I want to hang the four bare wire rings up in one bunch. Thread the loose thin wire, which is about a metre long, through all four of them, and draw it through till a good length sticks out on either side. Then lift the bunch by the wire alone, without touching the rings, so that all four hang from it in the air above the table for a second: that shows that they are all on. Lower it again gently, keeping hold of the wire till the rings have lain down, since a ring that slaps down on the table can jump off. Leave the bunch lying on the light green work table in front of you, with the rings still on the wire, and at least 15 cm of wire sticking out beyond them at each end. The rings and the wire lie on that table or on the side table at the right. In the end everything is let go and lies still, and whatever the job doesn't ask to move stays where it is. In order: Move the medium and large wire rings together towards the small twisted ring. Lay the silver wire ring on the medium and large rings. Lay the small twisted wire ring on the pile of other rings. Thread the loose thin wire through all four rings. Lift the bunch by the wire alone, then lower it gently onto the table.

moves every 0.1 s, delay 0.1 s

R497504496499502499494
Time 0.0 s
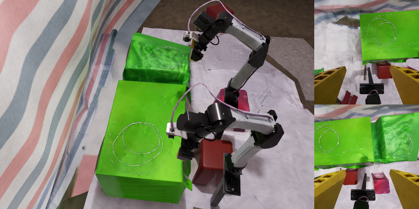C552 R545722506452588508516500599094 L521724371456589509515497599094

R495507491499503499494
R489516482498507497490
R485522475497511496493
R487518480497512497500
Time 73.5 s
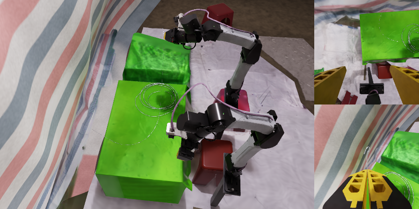C552 R508695507424540551564559549000 L521724371456589509515497599094

hold
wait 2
L497505503500499499489
L494509507500497498489
L486520513500494496483
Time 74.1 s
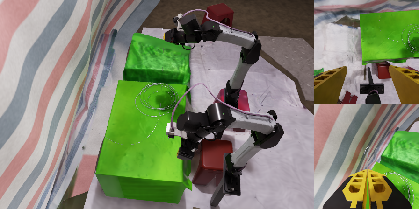C552 R508696507424540551564559549000 L521724371457590509515497599084

L479529518501491494489
L479528514501490494493
L477529513500488495488
L476528514500487496489
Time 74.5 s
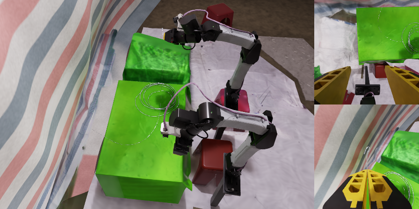C552 R508696507424540551564559549000 L516732377463593509510495599068

L474531518500487495494
L478526513500488496500
L478527512500488495488
L479528513500487495488
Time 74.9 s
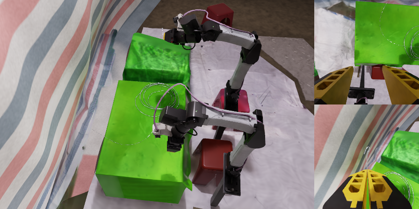C552 R508696507424540551564559549000 L510741383468595506501494600057

L476532518500487494494
L480527515499489496500
L479526515499489496489
L478524515499488497489
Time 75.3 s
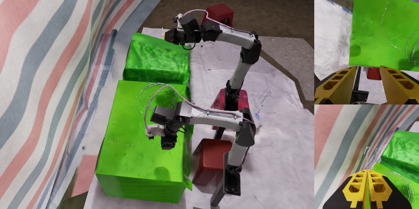C552 R508696507424540551564559549000 L505750389475597504492494599046

L475529518499487495494
L479523514499489497500
L479523515500489497489
L478522516500488497489
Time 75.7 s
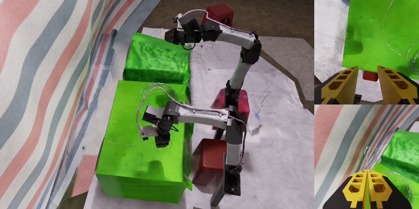C552 R508696507424540551564559549000 L499759395481598502482494598036

L474526520500488496493
L480524516499490496500
L483526515499490494493
L482525516499489494493
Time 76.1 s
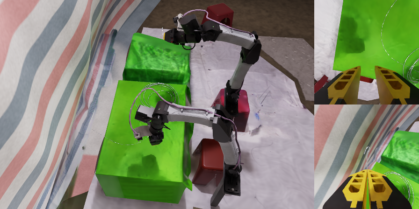C552 R508696507424540551564559549000 L492767401485599501473495596027

L478529520499488494500
L487526515499490493500
L491529514498490491500
L490527515499490491500
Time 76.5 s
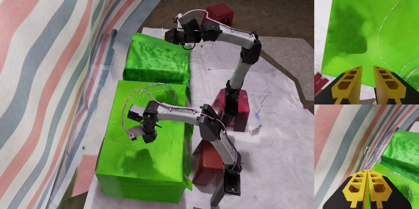C552 R508696507424540551564559549000 L485774407488599501466495594023

L487527517499490491500
L494525514499492491500
L500523511499492491500
L502519508499493491500
